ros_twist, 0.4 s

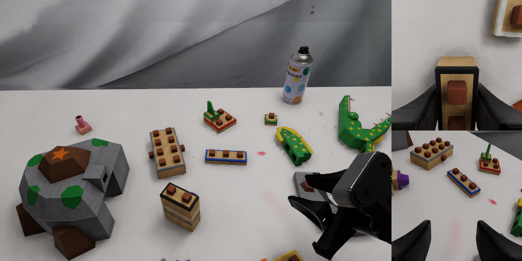R 270 -175 104, 67 57 -48, 70 -70 13, 44. L 267 551 24, 0 0 -100, -42 -91 0, 31. Camera 27 -15 471, 73 4 -68, 0 -100 -5

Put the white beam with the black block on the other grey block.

right_twist: {linear: {x: 0.000, y: 0.000, z: 0.000}, angular: {x: 0.00, y: 0.00, z: 0.00}}
right_gripper: {position: 0.044}
left_twist: {linear: {x: 0.073, y: -0.102, z: 0.086}, angular: {x: 0.00, y: -0.01, z: -0.12}}
left_gripper: {position: 0.020}
